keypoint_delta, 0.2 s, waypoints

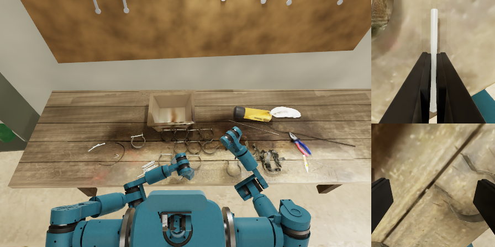R 300 1208 616, 11 99 9, 63 1 -77, 72. L -3 1283 503, 5 100 7, 80 0 -60, 4. Camera 1303, 1 82 57, 100 -1 0

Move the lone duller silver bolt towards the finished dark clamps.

R500500500503500497497500503 L501503500495500503502500497
